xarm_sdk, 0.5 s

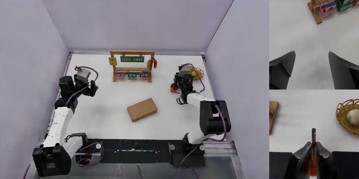R 434 -274 109, 91 7 -41, 8 -100 -1, 6. L 320 268 200, 82 -37 -43, -41 -91 0, 71. Camera -149 10 974, 50 0 -87, 1 -100 1
right.set_servo_cartesian([433.6, -274.5, 109.2, -179.2, -65.7, 3.6])
right.set_gripper_position(58)
left.set_servo_cartesian([320.3, 268.3, 199.7, 179.9, -64.7, -24.0])
left.set_gripper_position(666)

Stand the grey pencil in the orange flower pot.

right.set_servo_cartesian([427.4, -272.5, 92.4, -179.8, -64.7, 4.1])
right.set_gripper_position(0)
left.set_servo_cartesian([320.1, 268.1, 199.5, 179.6, -64.7, -23.8])
left.set_gripper_position(676)
